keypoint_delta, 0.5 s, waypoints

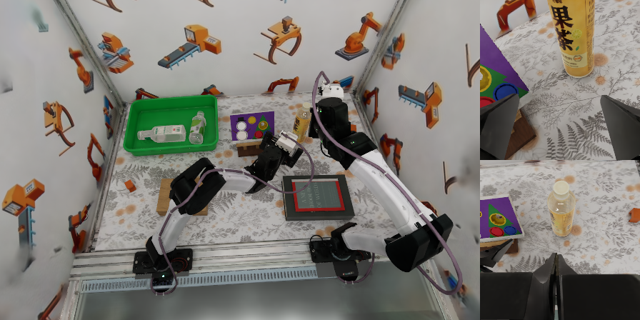R 227 664 550, 1 43 90, 100 1 -2, 0. L 149 839 589, 47 12 88, 86 19 -48, 95. Camera 950, -2 85 52, 100 2 0

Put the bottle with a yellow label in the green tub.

R500502499500502500500501500 L551567539504424503488463501
